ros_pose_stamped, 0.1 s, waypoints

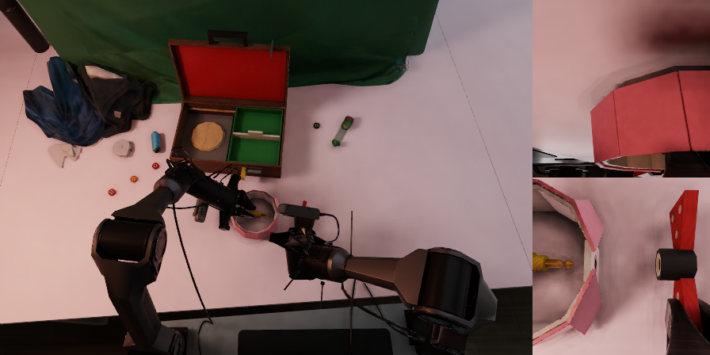R 233 -28 36, 46 -11 -88, -23 -97 0, 9. L 306 99 30, -15 -62 -77, 97 -23 0, 16. Camera -2 56 903, 42 -1 -91, -7 -100 -2
right_pose: {position: {x: 0.2331, y: -0.0277, z: 0.0363}, orientation: {x: 0.964, y: -0.112, z: 0.240, w: 0.027}}
right_gripper: {position: 0.0091}
left_pose: {position: {x: 0.3057, y: 0.0992, z: 0.0298}, orientation: {x: 0.739, y: 0.581, z: -0.268, w: 0.212}}
left_gripper: {position: 0.0159}

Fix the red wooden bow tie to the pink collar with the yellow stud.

right_pose: {position: {x: 0.2359, y: -0.0206, z: 0.0267}, orientation: {x: 0.962, y: -0.112, z: 0.246, w: 0.028}}
right_gripper: {position: 0.0000}
left_pose: {position: {x: 0.3056, y: 0.0995, z: 0.0297}, orientation: {x: 0.739, y: 0.580, z: -0.269, w: 0.211}}
left_gripper: {position: 0.0000}
